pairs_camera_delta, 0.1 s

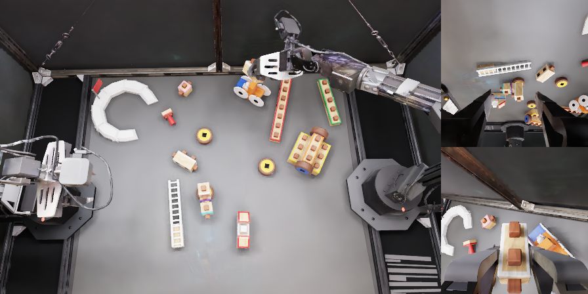R 94 -207 865, -57 -16 80, 82 -13 56, 31. L -290 86 699, 43 27 86, -2 -95 31, 51. Camera 925, -1 -31 -95

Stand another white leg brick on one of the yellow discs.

R: position x=+0 y=+22 z=-16 rotation rx=-9.0 ry=-0.1 rz=+1.7 grip=-31 | L: position x=+4 y=+1 z=+1 rotation rx=+0.0 ry=-0.2 rz=+0.5 grip=+1
